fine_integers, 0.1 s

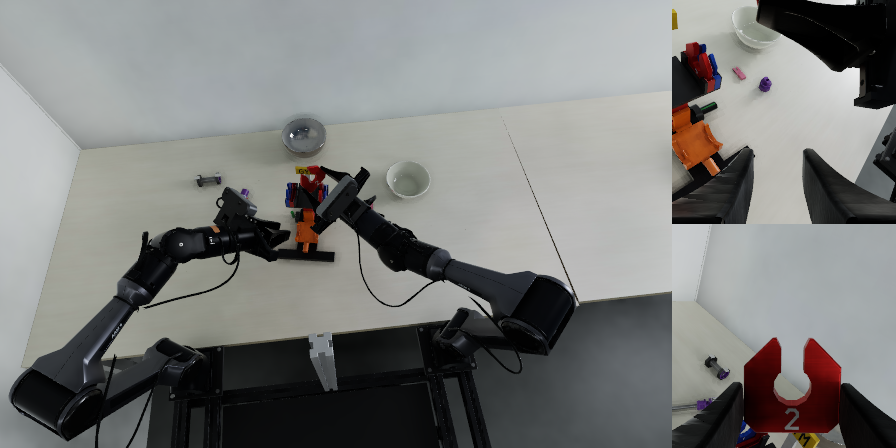R 308 -25 326, 77 63 -9, 61 -71 34, 54. L 221 64 285, 36 -72 -60, -74 -61 28, 29. Camera -156 -33 998, 47 -3 -88, -9 -100 -1
30751,-2538,32615,-18905,-10672,-19522,5352,22068,6439,28487,22098,-8704,8855,2875

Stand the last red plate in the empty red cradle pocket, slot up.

27816,-1732,30719,-17556,-10851,-20301,1346,21966,6122,28538,22014,-8806,8736,2844
